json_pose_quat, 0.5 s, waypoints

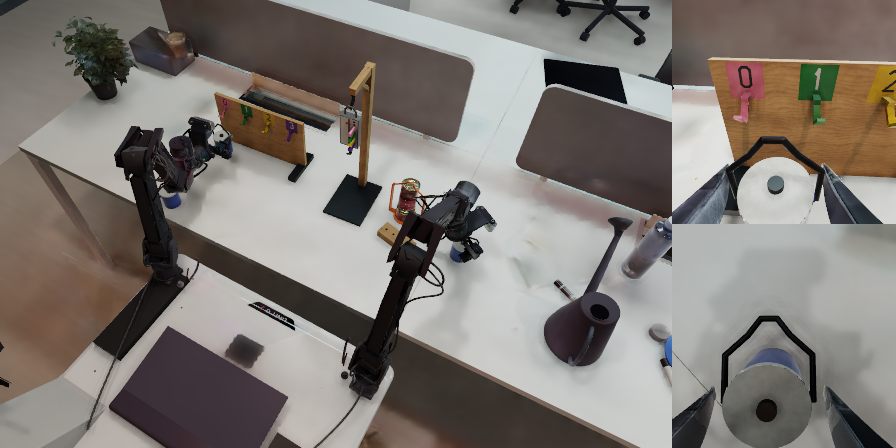R 457 -357 49, 26 -19 -95, -60 -80 0, 81. L 422 425 134, 99 9 -12, 9 -100 2, 65. Camera -399 -448 1189, 53 30 -80, 49 -87 0
{"right": {"position": [0.457, -0.357, 0.049], "rotation": [0.051, 0.935, -0.313, 0.156], "gripper": 0.081}, "left": {"position": [0.422, 0.425, 0.134], "rotation": [0.024, -0.747, -0.039, -0.663], "gripper": 0.065}}

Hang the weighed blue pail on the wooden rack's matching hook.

{"right": {"rotation": [0.051, 0.936, -0.313, 0.156], "gripper": 0.082}, "left": {"position": [0.424, 0.450, 0.124], "rotation": [0.020, -0.748, -0.031, -0.662], "gripper": 0.024}}
